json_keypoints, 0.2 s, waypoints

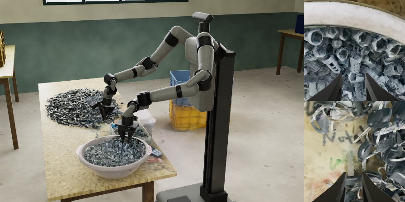R 525 -214 37, 16 4 -99, 32 -95 1, 18. L 525 262 107, 10 2 -99, -82 57 -7, 25. Camera 919 1699 856, -32 -88 -34, -94 34 0
{"right": {"points": [505.1, -218.4, 155.4, 518.6, -195.6, 36.9, 530.8, -231.6, 37.4]}, "left": {"points": [512.8, 259.6, 226.3, 506.2, 275.3, 105.4, 543.2, 249.6, 108.5]}}

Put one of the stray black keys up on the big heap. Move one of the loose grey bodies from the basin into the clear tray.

{"right": {"points": [501.6, -215.8, 136.3, 513.3, -190.8, 18.0, 526.1, -227.6, 17.9]}, "left": {"points": [511.4, 258.1, 210.6, 504.7, 274.1, 89.6, 542.5, 247.3, 92.8]}}
